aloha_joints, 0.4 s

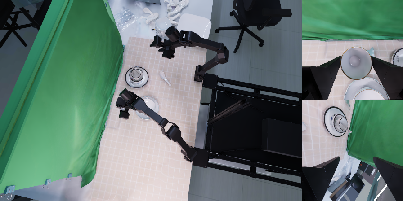R joints -1 71 81 -49 0 -104, 353 -305 315, 78 -2 -62, 61 24 76, 85. L joints -29 129 117 -47 -15 -23, 511 67 124, 56 -2 -83, -3 -100 1, 68. Camera 258 353 1322, 5 -29 -96, -98 -19 0
[-0.508, 2.250, 2.042, -0.816, -0.256, -0.405, 0.80, -0.016, 1.243, 1.418, -0.852, 0.008, -1.819, 0.99]

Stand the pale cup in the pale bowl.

[-0.560, 2.027, 1.749, -0.728, -0.153, -0.231, 0.33, -0.016, 1.243, 1.418, -0.852, 0.008, -1.819, 1.00]
